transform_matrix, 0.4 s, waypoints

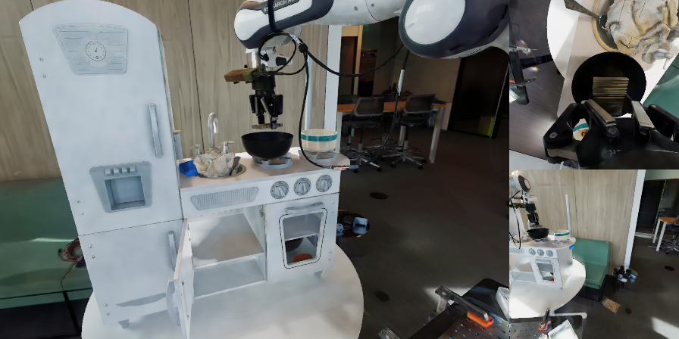R 703 107 393, 1 -10 -100, 100 10 0, 61. Camera -4 536 518, 84 -45 -31, -48 -88 -3
matrix: -0.099 0.995 0.009 0.703 0.990 0.100 -0.096 0.107 -0.097 -0.001 -0.995 0.393; gripper: 0.061

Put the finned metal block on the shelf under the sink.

matrix: -0.420 0.886 0.198 0.563 0.858 0.458 -0.230 0.158 -0.295 0.073 -0.953 0.398; gripper: 0.020
